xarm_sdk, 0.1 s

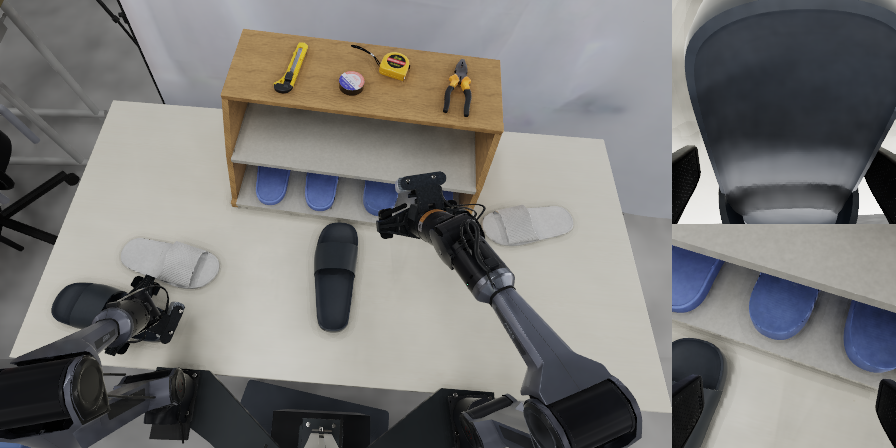R 359 -140 192, 56 15 -82, 25 -97 -1, 99. L 142 432 25, 11 50 -86, -98 22 0, 98. Camera 2 -4 893, 42 1 -91, 8 -100 3
right.set_servo_cartesian([359.0, -140.4, 192.1, -179.6, -35.1, 14.0])
right.set_gripper_position(844)
left.set_servo_cartesian([142.4, 432.2, 25.2, -179.7, 30.7, -102.3])
left.set_gripper_position(839)

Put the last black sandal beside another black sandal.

right.set_gripper_position(848)
left.set_servo_cartesian([140.2, 431.5, 23.2, -179.8, 30.6, -102.2])
left.set_gripper_position(490)
